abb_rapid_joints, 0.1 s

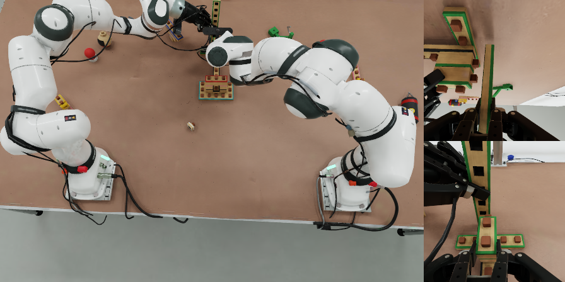R joints 74 47 -31 -96 -45 162 97, 560 22 86, 71 3 -71, 3 -100 0, 32. L joints 17 70 -61 -90 3 157 -103, 646 33 129, 3 -83 -56, 100 5 -2, 17. Camera -307 -3 1138, 36 2 -93, 5 -100 -1
T_ROB_R: MoveAbsJ [74.4,47.5,-31.2,-96.5,-44.8,162.2,96.7], vmax, fine, tool0;
T_ROB_R: g_MoveTo 32.0;
T_ROB_L: MoveAbsJ [16.5,70.3,-61.1,-90.4,2.6,156.8,-102.8], vmax, fine, tool0;
T_ROB_L: g_MoveTo 16.6;

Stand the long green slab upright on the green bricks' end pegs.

T_ROB_R: MoveAbsJ [74.6,47.7,-31.5,-96.6,-44.9,162.5,97.2], vmax, fine, tool0;
T_ROB_R: g_MoveTo 0.3;
T_ROB_L: MoveAbsJ [19.7,75.1,-65.4,-92.6,1.5,160.3,-99.1], vmax, fine, tool0;
T_ROB_L: g_MoveTo 0.1;
